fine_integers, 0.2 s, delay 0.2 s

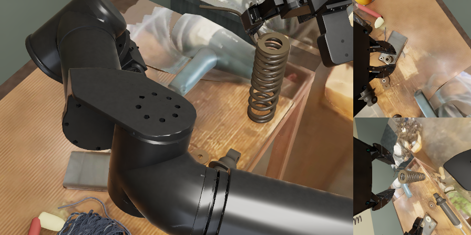R 346 -148 239, 40 -31 -86, 61 79 0, 87. L 497 96 62, 7 -5 -100, -57 -82 0, 34. Camera 83 561 885, 35 -53 -78, -84 -55 0
34614,-14754,23850,8425,24932,-2303,8699,49680,9564,6200,29653,-9307,1301,3434

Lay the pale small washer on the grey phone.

34614,-14754,23849,8411,24940,-2327,8804,52604,12683,5270,30136,-8067,1337,2373
